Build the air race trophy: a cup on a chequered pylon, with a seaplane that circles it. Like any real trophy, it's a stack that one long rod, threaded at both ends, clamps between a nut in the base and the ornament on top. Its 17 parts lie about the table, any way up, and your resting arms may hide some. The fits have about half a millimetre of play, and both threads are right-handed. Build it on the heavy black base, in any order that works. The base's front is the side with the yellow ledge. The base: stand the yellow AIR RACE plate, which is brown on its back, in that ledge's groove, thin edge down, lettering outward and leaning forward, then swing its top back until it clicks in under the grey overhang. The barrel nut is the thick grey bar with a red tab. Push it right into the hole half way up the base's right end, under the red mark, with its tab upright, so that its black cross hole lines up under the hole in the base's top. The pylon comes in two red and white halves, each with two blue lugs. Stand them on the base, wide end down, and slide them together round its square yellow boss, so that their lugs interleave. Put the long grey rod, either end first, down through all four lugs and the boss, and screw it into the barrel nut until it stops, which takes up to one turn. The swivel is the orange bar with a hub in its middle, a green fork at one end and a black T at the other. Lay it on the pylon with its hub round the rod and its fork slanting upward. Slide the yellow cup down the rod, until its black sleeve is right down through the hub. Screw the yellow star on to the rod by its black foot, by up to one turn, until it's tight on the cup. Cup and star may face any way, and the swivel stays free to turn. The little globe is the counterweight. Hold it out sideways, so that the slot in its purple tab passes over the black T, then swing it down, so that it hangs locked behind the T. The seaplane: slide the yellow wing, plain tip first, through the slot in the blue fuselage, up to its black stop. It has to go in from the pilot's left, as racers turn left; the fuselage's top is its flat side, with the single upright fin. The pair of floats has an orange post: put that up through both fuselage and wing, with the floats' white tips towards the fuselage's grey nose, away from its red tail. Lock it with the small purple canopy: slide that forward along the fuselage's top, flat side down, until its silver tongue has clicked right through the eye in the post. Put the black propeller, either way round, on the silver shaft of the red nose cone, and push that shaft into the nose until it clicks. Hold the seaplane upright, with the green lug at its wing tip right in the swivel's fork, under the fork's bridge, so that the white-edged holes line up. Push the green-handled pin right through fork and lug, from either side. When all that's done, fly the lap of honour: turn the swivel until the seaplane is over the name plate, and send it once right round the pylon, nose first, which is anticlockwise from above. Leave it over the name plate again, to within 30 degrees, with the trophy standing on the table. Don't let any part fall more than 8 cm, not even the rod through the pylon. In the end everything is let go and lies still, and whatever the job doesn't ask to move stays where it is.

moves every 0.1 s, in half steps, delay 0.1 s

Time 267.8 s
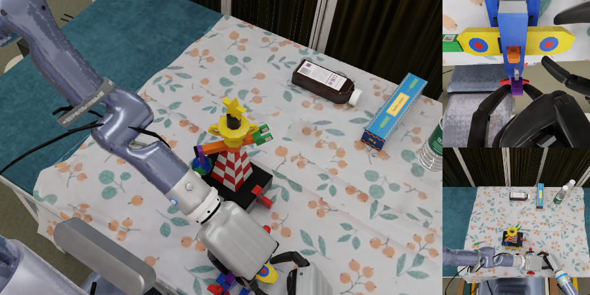C555 R521694318421527555558501582047e513630208 L506686315472586457582498442013e436593370

R499500503499500498460
R499498503500500500472
R500498500500500500474
R500498500500500500474
R501500502500500500474
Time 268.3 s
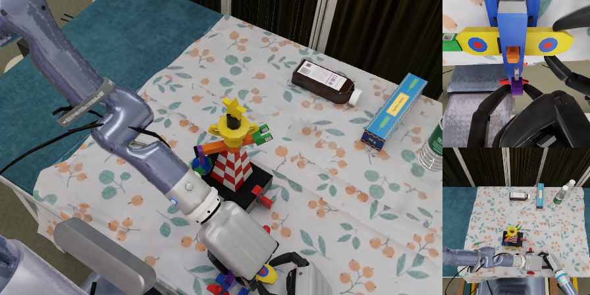C555 R521694319421527555558502582031e513631208 L506686315472586457582498442013e436594370

R501500502
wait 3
L499506503497500499491
R500500500 L499512506492502498491
R500502500 L497516507491504497491
L497510502498504497491
hold
hold
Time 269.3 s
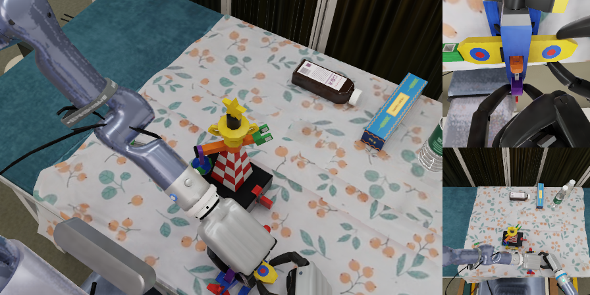C555 R521694319421527555558502582031e513631208 L506688316472585454581495441013e437595369

hold
hold
L500504500
L500508500499500498491
L503506505
L507504510
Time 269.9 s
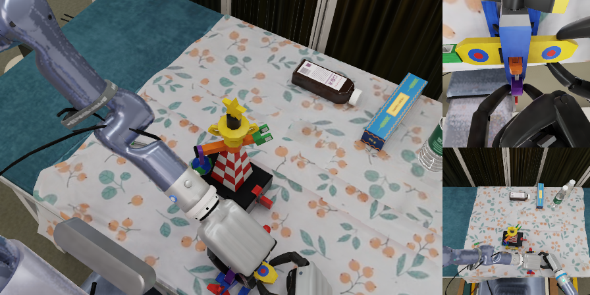C555 R521694319421527555558502582031e513631208 L506689317473584453581493442013e437596369

L506502508
L506502508
L505502511
L505502511
L506502513
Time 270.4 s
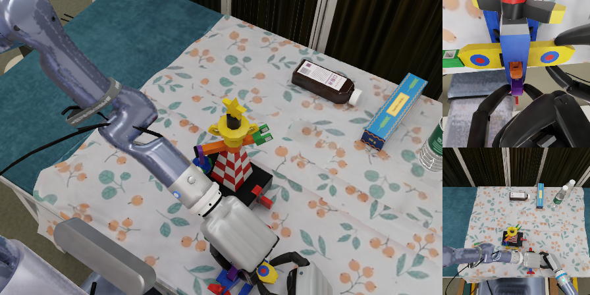C555 R521694319421527555558501582031e513631208 L507689318473584453581493441013e438596368

L510502515
L511502517
L500500500500500500491
L500500500
hold
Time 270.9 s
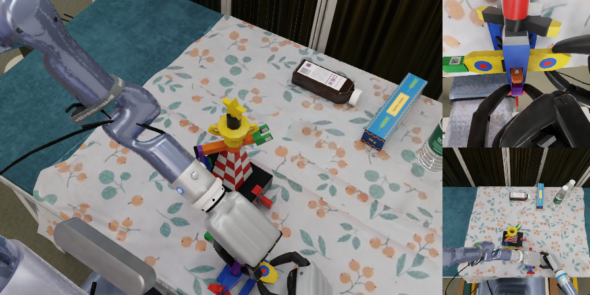C555 R521694319421527555558502582031e513631208 L508689320473583452581493442013e439595368

L502500503
hold
hold
L500500500502500499514
L500500500502500499514
L500500500500500500510
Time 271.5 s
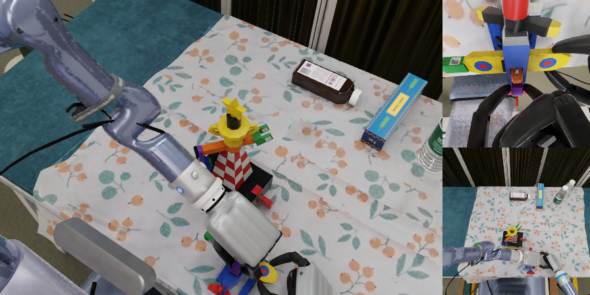C555 R521694319421527555558502582031e513631208 L508689320473584453581493442015e439595367

hold
hold
hold
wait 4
L499502498
hold
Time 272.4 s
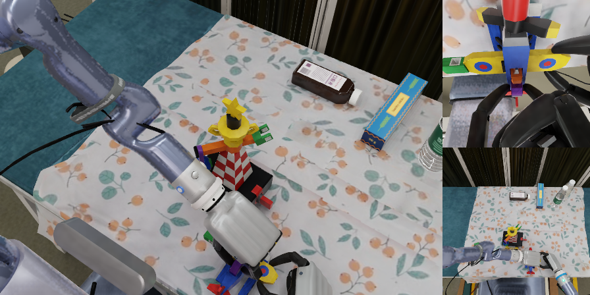C555 R521694319421527555558502582031e513631208 L509689320473584453581493441015e439595368

L499502498500500500481
L500500500500500500481
L500500500500500500491
L500500500500500500491
L500500500500500500491
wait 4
L502500503
L506500508
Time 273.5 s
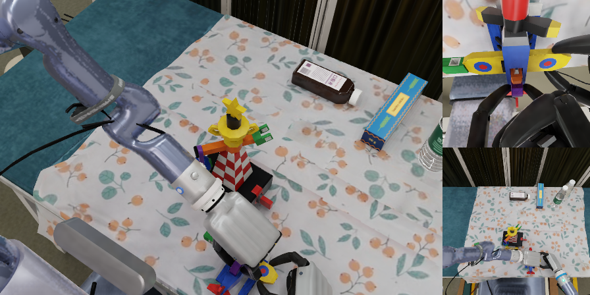C555 R521694319421527555558502582031e513631208 L508689320473584453581493442013e439595367

L509500513
L511500517
L500500500500500500491
L500500500
hold
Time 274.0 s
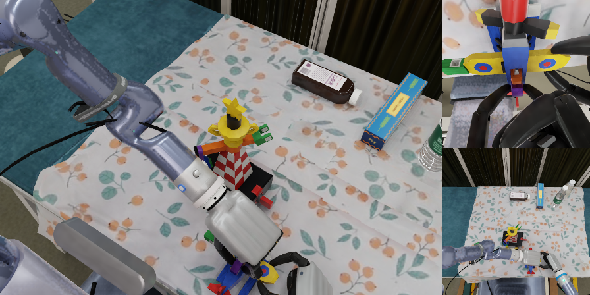C555 R521694319421527555558502582031e513631208 L509689320473583452580493441013e440595367

hold
hold
L503500505
L506500508
L508500512
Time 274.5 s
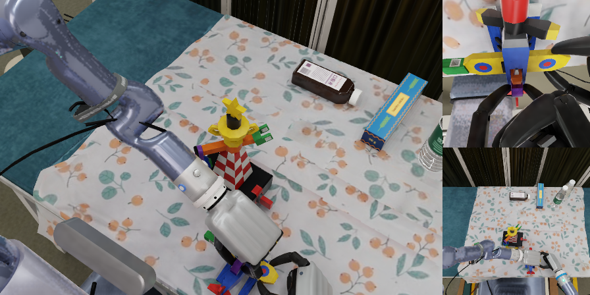C555 R521694319421527555558502582031e513631208 L509689320472583452580493441013e440595367

L510500515
L500500500500500500491
hold
hold
hold
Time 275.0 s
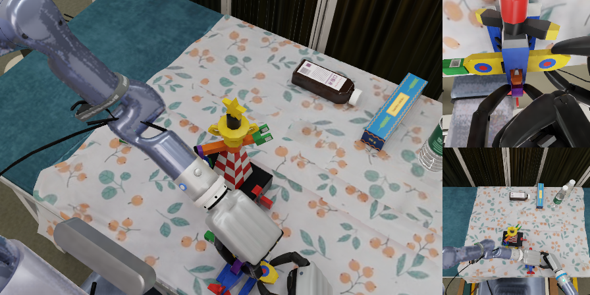C555 R521694319421527555558502582031e513631208 L509689320472583452580493441013e440595367

hold
L498500497
L494500492
L493500490
L494498492
L497498495
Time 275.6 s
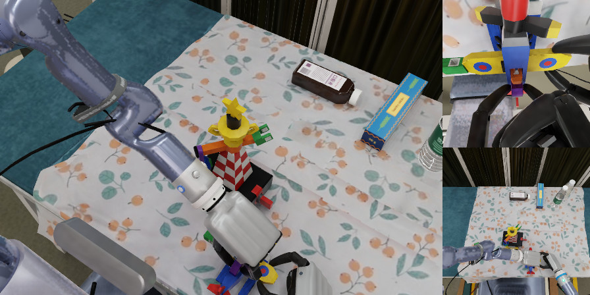C555 R521694319421527555558502582031e513631208 L508689320472583452581493441013e440595367

L498498497
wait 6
L504500502
L506500506
L508500512
L509500513
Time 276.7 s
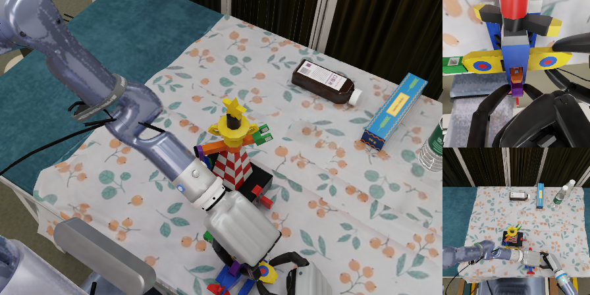C555 R521694319421527555558502582031e513631208 L508689320471582451580493441013e440595367

L511502512
L511502512
L509502513
L508502512
L507502510
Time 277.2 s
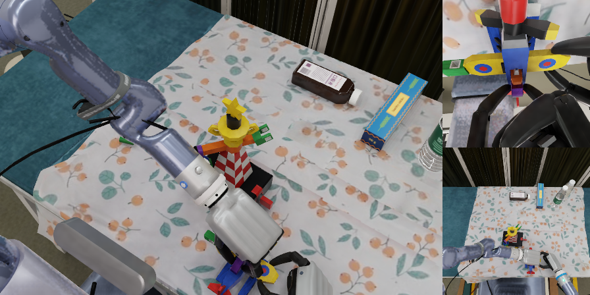C555 R521694319421527555558501582031e513631208 L509689321471582451580492440013e441596366

L507502510
L507502510
L507502510
L508502512
L507502510
L507502514
L508504516
L508504519
L510506522
L509506521
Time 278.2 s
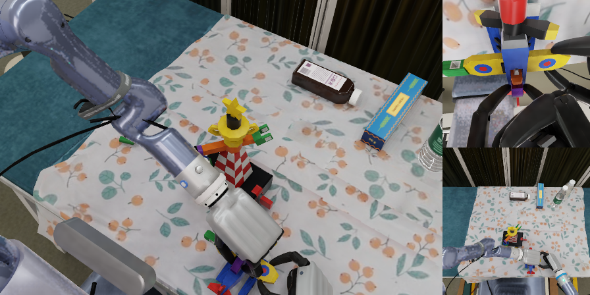C555 R521694319421527555558501582031e513631208 L509689321471581450579492440013e441596366

L509506521
L509506521
L509506521
L509506521
L509506521
L509506521
L509506521
L508504523
L507504524
L506504527
L504504528
L506504527504496499491
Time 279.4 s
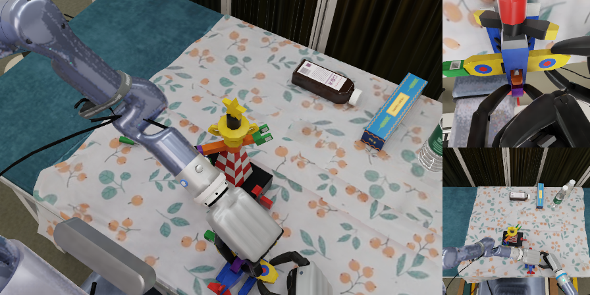C555 R521694319421527555558501582031e513631208 L509689321471581450579491439013e441596366

L506504527504496499491
L508506526507496500491
L508506526507496500491
L508506526507496500491
L508506526506496501491
L508506526506496501491
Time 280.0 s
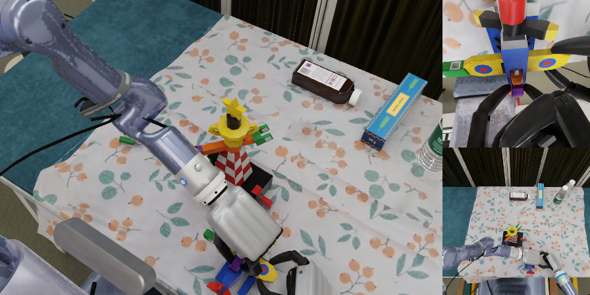C555 R521694319421527555558501582031e513631208 L508689321470581449579491439013e441596366

L508506526506496498491
R501502497 L509506525506496498491
R501502497 L509506525507496500491
R501502497 L509506525507496500491
R501502497 L509506525507494500491
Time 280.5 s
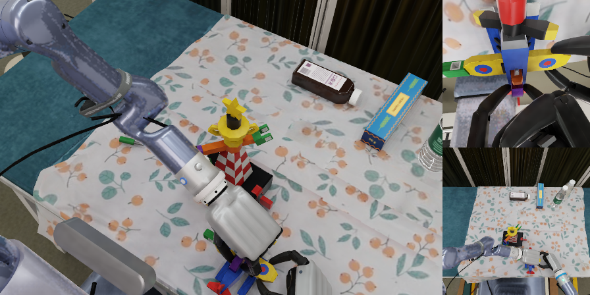C555 R521694319421527555558501582031e513631208 L508689321470581450579491439013e441596366

L509506525507494500491
L508506526504494499491
L508504526504496499491
L508506523506496501491
R501502497 L508506523507496500491
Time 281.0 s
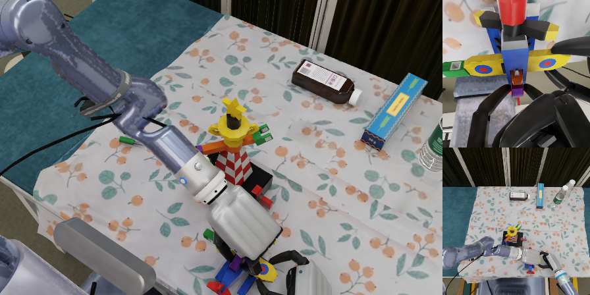C555 R521694319421527555558501582031e513631208 L508689321470581449579491439013e441596366

R501502497 L508506523507496500491
R501502497 L508506523507496500491
L508506523504496499491
L508506523508494497491
L510506522511492495491
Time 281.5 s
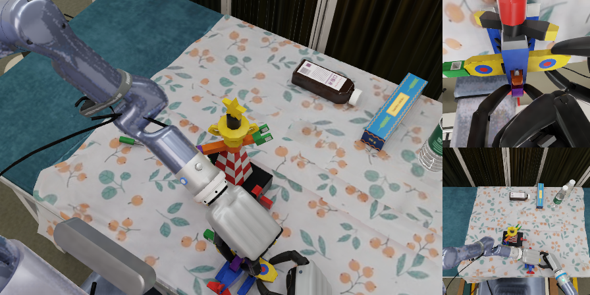C555 R521694319421527555558502582031e513631208 L509689322471582451579491439013e441596366

L509506521511490498491
L508504516509492496491
L508504516506494498491
L507504517503494501491
L507504517
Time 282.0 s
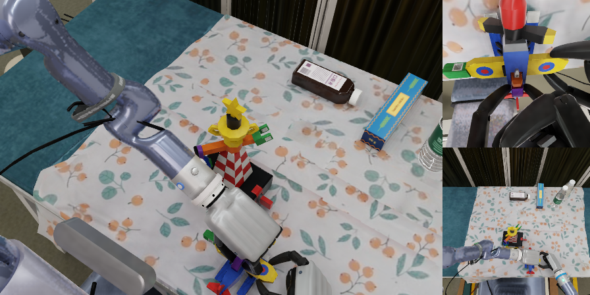C555 R521694319421527555558502582031e513631208 L509689322475584453581491441013e439596368

L507504517
L507504517
L507504517
L507504517
L507504517
R501500497500500500528 L503502508503498501491
R501500497500500500528 L500500500500500500491
R512498489500500500520 L500500500500500500527
R526490485502500499505 L500500500500500500527
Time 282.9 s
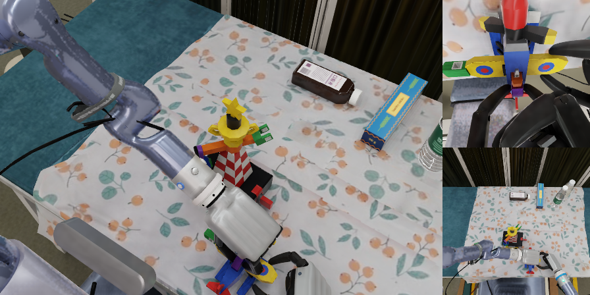C555 R521694318421527555557502582046e514630208 L509689322475584452581491441014e438595368

R534486482 L504490509500500500517
R534484482 L508476516500500500506
R516480499496482483500 L511470524
R500474514489464466500 L511472524
R489464527491454458500 L493444529503496501500
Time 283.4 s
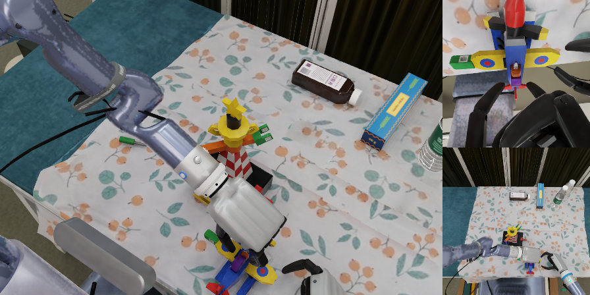C555 R525691315419538544547499588046e523623208 L511683324475584451581490442028e437589368

R491470523493454457500 L479414533503490501500
R491472523494456458496 L474398537501486502500
R487470523495454460500 L471400536499486503500
R486470522499452460500 L470400537501486502500
R487472521502452460500 L471400536500486500500
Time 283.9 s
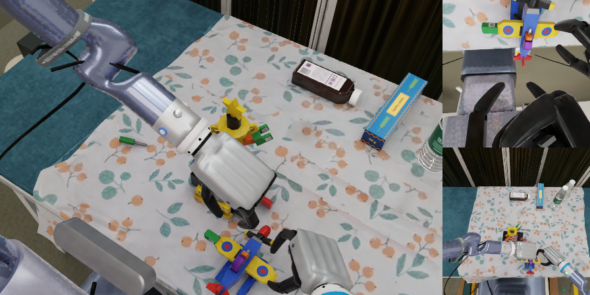C555 R523684320428569509507494600046e541612216 L504659332479583448586491450028e426569371

R486480522503452462500 L466406542500484500500
R484484523505452461500 L460412548500482500500
R484494523509450463500 L443442562498474501500
R483500521510450464500 L430470576498468501500
R484504520513452465500 L420486585497464502500
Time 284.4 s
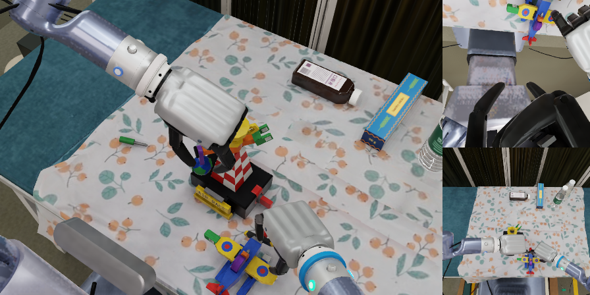C555 R520683325457590489463494593046e552604229 L492641345489582443594490467028e408552367

R483504521514452464500 L420484585494466499500
R483506521517452467500 L420484582493466497500
R481504522518450469500 L419486583494464499500
R482506519520452469500 L419486581493466497500
R480506521522452471500 L419486581493466497500
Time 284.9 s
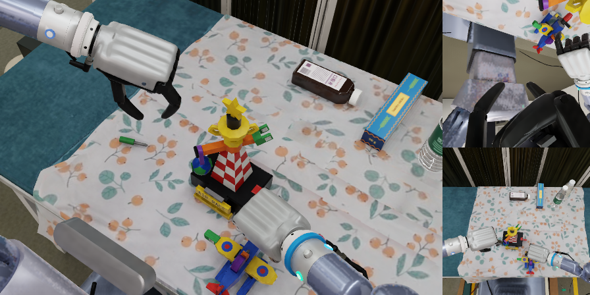C555 R517685330493599492427500568046e555604238 L472636365509578438599486497028e390547363

R486502514513472484500 L419486583495466496500
R492496510505490497500 L420484585496466493500
R498494504 L419486583494466492500
R498494504 L417486582493466493500
R498494504 L421504579493468493500
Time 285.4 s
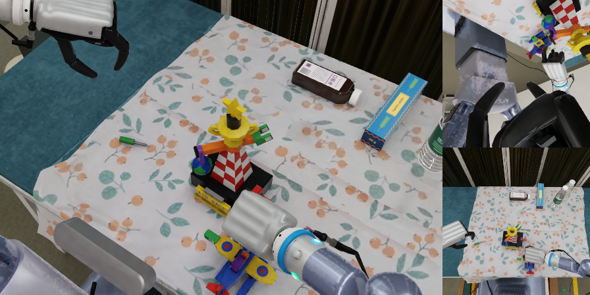C555 R516685331500600497419502559046e555605241 L452631384532572439594481527028e380548360

R498496504 L424522577496470493500
R497496502 L440564557496478493500
R497498502 L454592543497482495500
L462608530495484496500
L465604533497486495500
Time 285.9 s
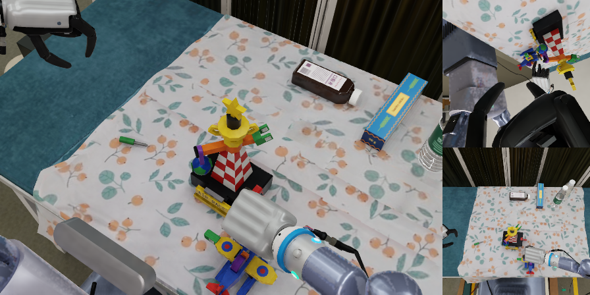C555 R515685331500600498419501558046e555605241 L439647398547568444586476544028e375562366

L465604533496486493500
L465606533497486495500
L477564520499490498500
L493522507
L501500504
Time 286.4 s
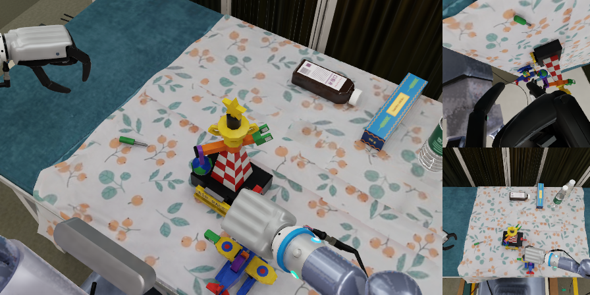C555 R515685331500600498419501558046e555605241 L433665404554565447581474552028e371581371

hold
L498504501
L499504503
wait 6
R502512499500502500500
R502524496
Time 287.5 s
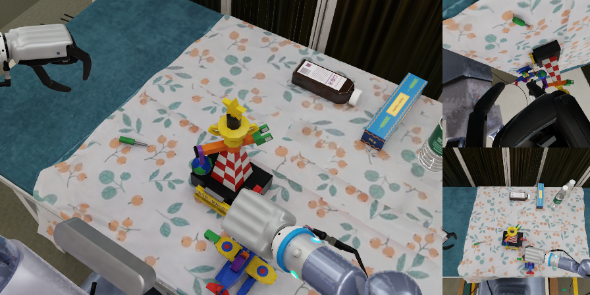C555 R515685332500600498419501559046e555606241 L433665404554566448581474552028e371581371

R504524495502504499500
R501522494
R501520494
R502520496
R501518494500502500500
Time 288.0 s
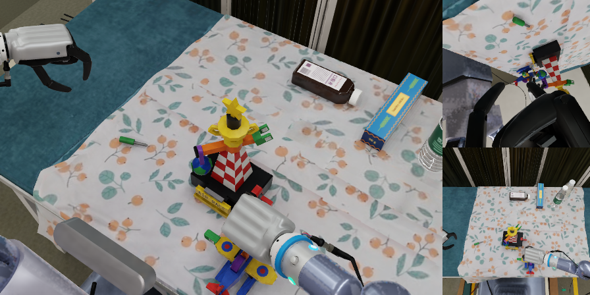C555 R516690331500600499420501560046e553611240 L433665404554566448581474552029e371581371

R500514493
R501514494
R502514496
R501510497
R499506496
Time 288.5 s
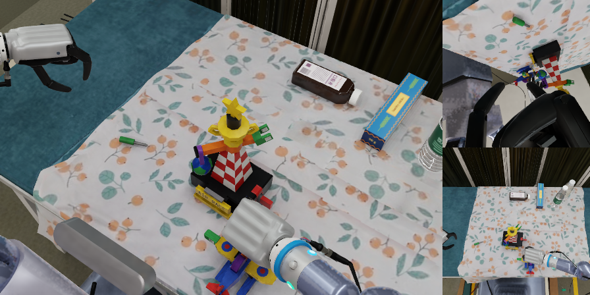C555 R516693331500600499421500561046e552613239 L433665404554566448581474552029e371581371

R499504496500500500460
R499504496500500500460
R499502496500500500482
R502502496499500498482
R501502497499500498482
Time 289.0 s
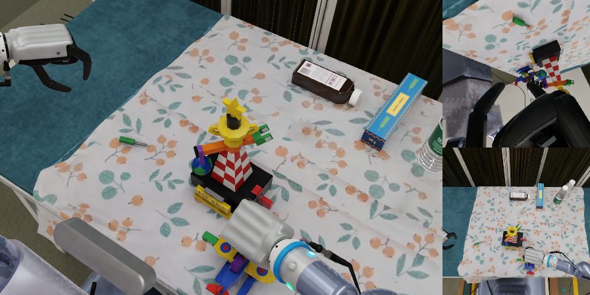C555 R516693331500600499421500561023e552613239 L433665404554566448581474552029e371581371

hold
hold
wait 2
R502496499 L508502490474490498500
R502492499 L518504481449480496500
R500488500 L520508479442474496500
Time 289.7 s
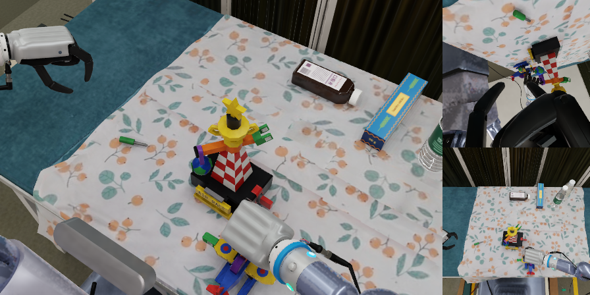C555 R516693330501600499421501561023e552612239 L435665402560554440577483562029e373580372

R498484504 L520508479442472496500
R498482504 L519508478443470495467
R499482503 L519508478446468495467
R499484503 L519508478446466495490
R499484506 L519508478446464495500
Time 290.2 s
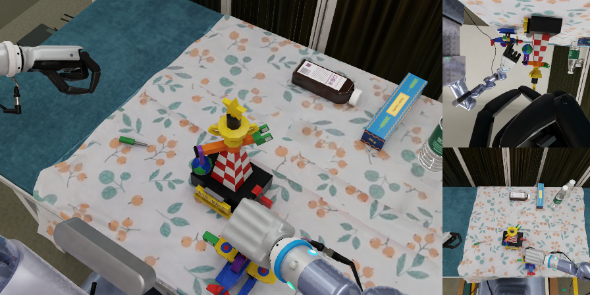C555 R516690330501600498420502561023e553610239 L441667396579517441556517581000e376577373

R499482506 L519508478448462494500
R499480506 L520508477450458493500
R499482503 L525506476450456493500
R501482502 L527506475450456493500
R502484499 L542508462450458490500
